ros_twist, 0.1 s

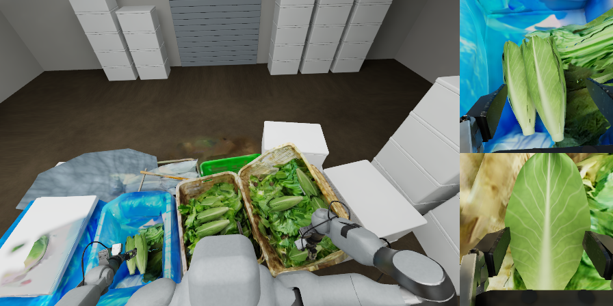R 212 -391 512, -12 6 -99, 97 23 -10, 72. L 276 547 476, 57 10 -82, 18 -98 0, 79. Camera -78 -18 1616, 68 -1 -73, -4 -100 -2

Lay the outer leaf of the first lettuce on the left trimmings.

right_twist: {linear: {x: -0.002, y: 0.023, z: 0.123}, angular: {x: 0.00, y: 0.00, z: 0.00}}
right_gripper: {position: 0.067}
left_twist: {linear: {x: 0.000, y: 0.000, z: 0.000}, angular: {x: 0.00, y: 0.00, z: 0.00}}
left_gripper: {position: 0.079}
